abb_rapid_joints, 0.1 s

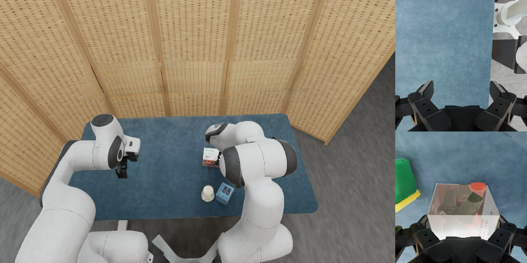R joints 7 19 -2 -136 46 152 17, 499 -180 54, 5 33 -94, -99 14 0, 82. L joints 0 -40 -1 -154 0 112 46, 325 249 303, -4 1 -100, -100 2 4, 85. Camera -103 -50 1185, 57 -2 -82, -3 -100 0
T_ROB_R: MoveAbsJ [7.3,18.6,-2.3,-136.2,46.1,151.9,16.6], vmax, fine, tool0;
T_ROB_R: g_MoveTo 82.1;
T_ROB_L: MoveAbsJ [0.5,-39.6,-0.6,-153.6,0.2,111.8,45.8], vmax, fine, tool0;
T_ROB_L: g_MoveTo 85.0;

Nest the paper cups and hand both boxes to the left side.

T_ROB_R: MoveAbsJ [8.6,15.9,-2.5,-137.1,44.1,151.0,19.9], vmax, fine, tool0;
T_ROB_R: g_MoveTo 42.0;
T_ROB_L: MoveAbsJ [-0.9,-35.1,1.0,-152.0,-3.7,114.6,47.9], vmax, fine, tool0;
